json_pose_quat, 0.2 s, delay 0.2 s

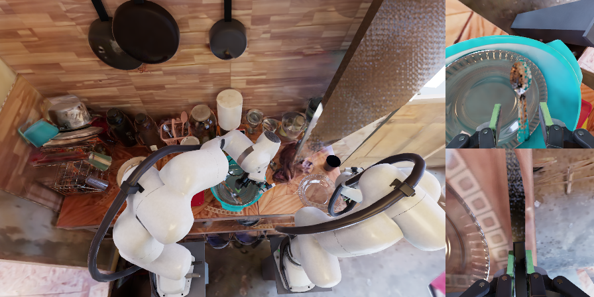R 246 -607 22, -2 -1 -100, -5 -100 1, 15. L 283 -55 171, -22 31 -93, -53 76 38, 49. Camera -91 28 1210, 49 0 -87, -5 -100 -2
{"right": {"position": [0.246, -0.607, 0.022], "rotation": [0.004, 1.000, -0.025, -0.010], "gripper": 0.015}, "left": {"position": [0.283, -0.055, 0.171], "rotation": [0.060, 0.295, -0.936, -0.182], "gripper": 0.049}}

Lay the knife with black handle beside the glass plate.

{"right": {"position": [0.253, -0.598, 0.015], "rotation": [-0.001, 1.000, -0.015, -0.001], "gripper": 0.000}, "left": {"position": [0.284, -0.055, 0.171]}}
